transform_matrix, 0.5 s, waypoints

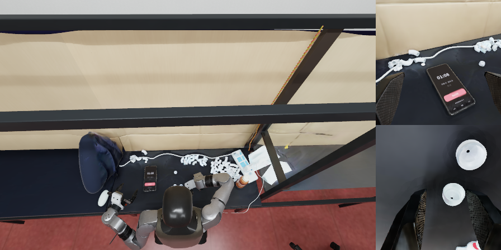R 214 -125 14, 1 -13 -99, 96 29 -3, 38. L 168 273 184, 89 -38 -23, -39 -92 4, 82. Camera -81 -13 1233, 53 -3 -85, -1 -100 2
right matrix: -0.294 0.956 0.009 0.214 0.948 0.293 -0.125 -0.125 -0.122 -0.028 -0.992 0.014; gripper: 0.038
left matrix: 0.230 -0.386 0.893 0.168 -0.054 -0.921 -0.385 0.273 0.972 0.041 -0.233 0.184; gripper: 0.082

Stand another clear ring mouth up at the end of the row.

right matrix: -0.306 0.952 0.026 0.217 0.943 0.306 -0.127 -0.122 -0.129 -0.014 -0.992 0.015; gripper: 0.035
left matrix: 0.230 -0.387 0.893 0.168 -0.055 -0.921 -0.385 0.273 0.972 0.040 -0.233 0.184
